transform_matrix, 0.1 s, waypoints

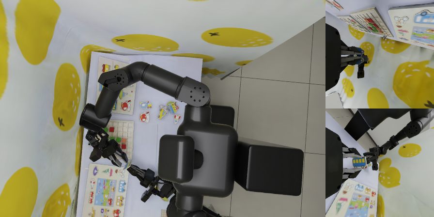R 305 100 200, -67 65 -36, 74 58 -35, 35. L 262 132 173, 90 -43 8, 11 40 91, 7. Camera 129 -119 1473, 0 -5 -100, -100 -10 0
right matrix: 0.016 0.739 -0.673 0.305 0.500 0.577 0.646 0.100 0.866 -0.347 -0.360 0.200; gripper: 0.035
left matrix: 0.427 0.108 0.898 0.262 0.808 0.401 -0.432 0.132 -0.407 0.910 0.084 0.173; gripper: 0.007

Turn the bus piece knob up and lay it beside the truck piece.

right matrix: -0.104 0.715 -0.692 0.279 0.521 0.632 0.574 0.067 0.847 -0.301 -0.438 0.189; gripper: 0.020
left matrix: 0.425 0.169 0.889 0.244 0.836 0.302 -0.458 0.142 -0.346 0.938 -0.013 0.158; gripper: 0.000
